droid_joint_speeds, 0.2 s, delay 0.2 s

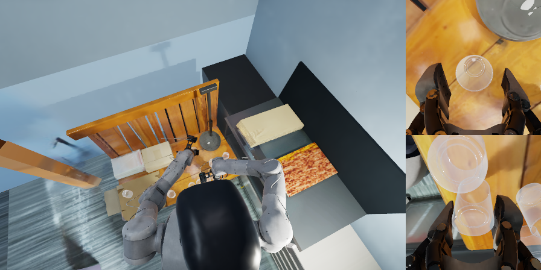R joints -21 -68 -30 -83 -36 -23 48, 336 -74 51, -2 8 -100, 98 20 0, 51. L joints 61 -84 -43 -56 59 11 -38, 536 72 80, 54 -20 -82, -34 -94 0, 74. Camera 57 11 1359, 42 -1 -91, -4 -100 -1

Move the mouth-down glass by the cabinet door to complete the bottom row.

[-0.02, -0.02, -0.01, 0.05, -0.02, 0.00, -0.03, 0.87, -0.08, -0.12, 0.00, 0.30, 0.00, -0.08, 0.16, 0.43]
